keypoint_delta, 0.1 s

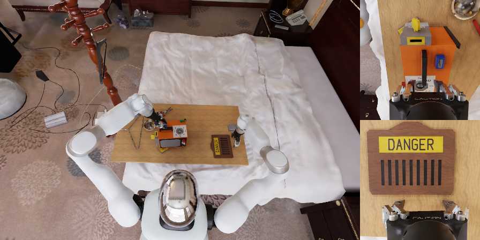R 433 1284 622, 0 100 0, -2 0 100, 86. L -68 1059 629, 50 87 4, -9 0 100, 43. Camera 1411, 2 84 54, 100 -2 0

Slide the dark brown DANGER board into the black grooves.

R497508501500500495500500504 L500500500499500504500500495
